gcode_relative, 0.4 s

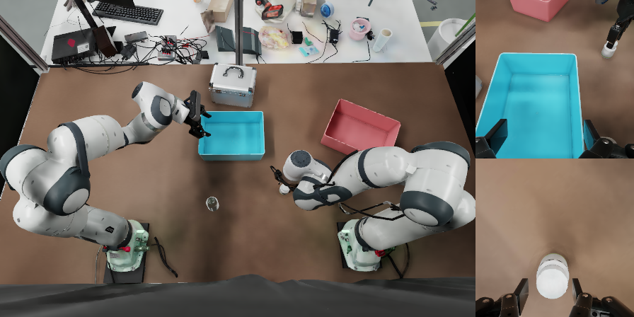R 215 -200 75, 0 0 -100, -63 -78 0, 55. L 436 144 259, 1 -65 -76, -100 -1 0, 88. Camera -143 13 1315, 37 1 -93, 0 -100 -1

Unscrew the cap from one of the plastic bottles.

T1 G91 G1 X0.0 Y-0.5 Z-0.5
T2 G91 G1 X-1.4 Y0.9 Z-0.7 A0.1 B0.1 C0.0 S88.0
